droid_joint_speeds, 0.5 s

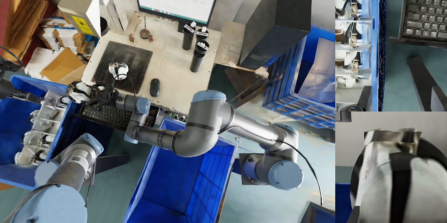R joints -15 -157 -65 41 94 -1, 365 407 179, 20 98 -1, 98 -20 1, 75. L joints -47 -62 -121 -87 90 54, 303 575 266, 0 -1 -100, -20 -98 1, 52. Camera 102 0 868, 24 0 -97, 0 -100 0

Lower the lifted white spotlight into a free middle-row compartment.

[0.00, 0.01, -0.01, 0.00, 0.00, 0.00, 0.61, -0.71, -0.20, 0.24, -0.04, 0.00, -0.71, 0.40]
